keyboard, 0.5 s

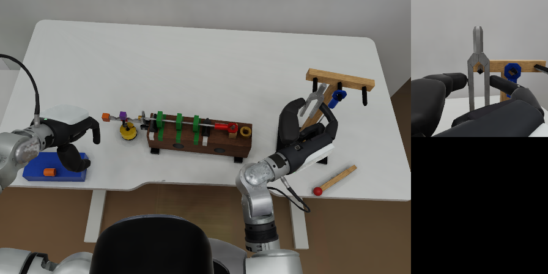R 270 605 390, 17 -18 97, 99 0 -17, 29, tips -10 88 192, -11 134 194, -17 98 120, -37 101 116, -58 102 120. L -234 724 324, 19 98 -6, 25 1 97, 45, tips -6 73 201, -4 133 205, 5 92 125, 26 97 121, 46 100 126. Camera 868, 5 89 45, 100 -5 0

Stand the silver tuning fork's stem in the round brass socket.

R> r1 x17 L> z5
